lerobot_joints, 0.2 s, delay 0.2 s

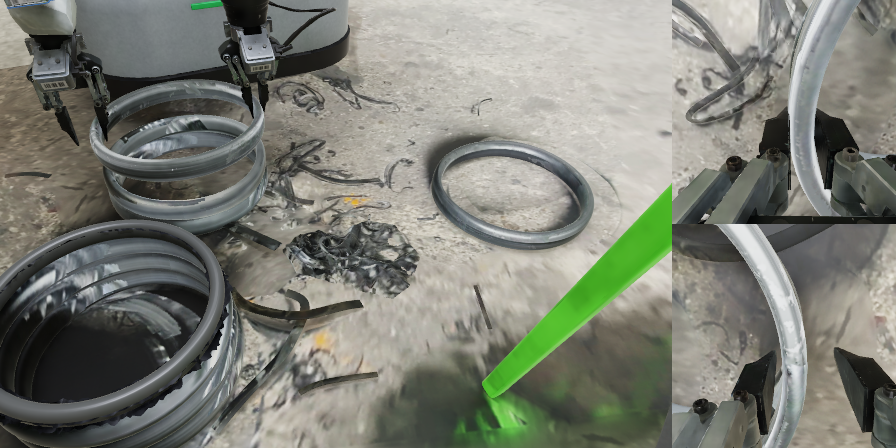R joints -55 24 -28 111 110 -27 53, 237 -294 126, 5 -1 -100, -10 -100 1, 39. L joints 15 -74 69 -94 -133 8 -75, 262 -42 124, 0 0 -100, -10 -100 0, 14. Camera 946 -231 530, -65 32 -68, 43 90 2
{"right_j1.pos": -54.6, "right_j2.pos": 24.5, "right_j3.pos": -28.3, "right_j4.pos": 111.5, "right_j5.pos": 110.5, "right_j6.pos": -27.0, "right_j7.pos": 52.9, "right_grip.pos": 39, "left_j1.pos": 15.1, "left_j2.pos": -73.7, "left_j3.pos": 69.2, "left_j4.pos": -93.5, "left_j5.pos": -133.3, "left_j6.pos": 8.1, "left_j7.pos": -74.8, "left_grip.pos": 14}

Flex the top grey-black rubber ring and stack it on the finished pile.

{"right_j1.pos": -53.9, "right_j2.pos": 20.4, "right_j3.pos": -26.7, "right_j4.pos": 117.7, "right_j5.pos": 115.2, "right_j6.pos": -26.8, "right_j7.pos": 56.0, "right_grip.pos": 55, "left_j1.pos": 11.6, "left_j2.pos": -67.3, "left_j3.pos": 71.1, "left_j4.pos": -95.7, "left_j5.pos": -135.5, "left_j6.pos": 9.2, "left_j7.pos": -70.8, "left_grip.pos": 0}
